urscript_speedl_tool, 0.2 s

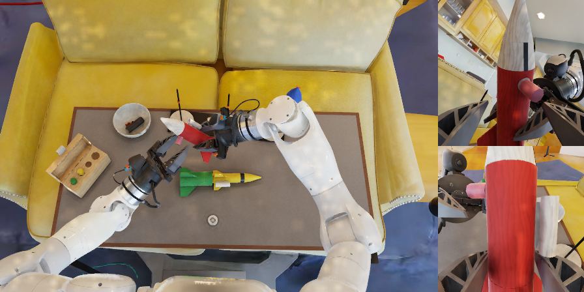R -38 1052 489, -79 61 7, 8 -1 100, 42. L -86 1029 470, 69 -38 62, 43 -47 -77, 58. Camera 1459, 2 91 41, 100 -2 0

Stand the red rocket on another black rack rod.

speedl(in_tool([0.021, -0.004, 0.017, 0.05, 0.00, 0.06]), a=5) # right
rq_move(255) # right
speedl(in_tool([0.008, -0.015, -0.003, -0.03, 0.02, 0.05]), a=5) # left
rq_move(67) # left
